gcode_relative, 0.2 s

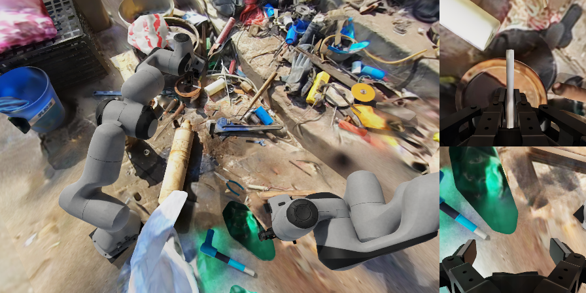R -83 -162 307, 2 -1 -100, 27 -96 1, 85. L 735 198 121, 7 -1 -100, -94 34 -7, 8. Camera -229 26 1253, 45 1 -89, 0 -100 -1

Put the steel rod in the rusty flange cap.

T2 G91 G1 X10.2 Y8.4 Z0.4 A0.0 B0.0 C0.0 S0.1
